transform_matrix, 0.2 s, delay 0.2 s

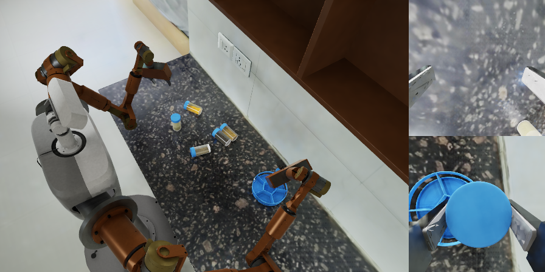R 606 -289 143, 27 34 -90, 96 -15 24, 47. L 429 467 98, 26 2 -96, 64 -75 16, 84. Camera 73 -543 1185, 29 46 -84, 85 -52 0
right matrix: 0.053 0.960 0.274 0.606 0.929 -0.148 0.340 -0.289 0.367 0.236 -0.900 0.143; gripper: 0.047
left matrix: 0.725 0.637 0.262 0.429 0.656 -0.755 0.019 0.467 0.210 0.158 -0.965 0.098; gripper: 0.084

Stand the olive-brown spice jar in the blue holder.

right matrix: 0.039 0.958 0.282 0.609 0.929 -0.139 0.344 -0.298 0.369 0.249 -0.896 0.131; gripper: 0.002
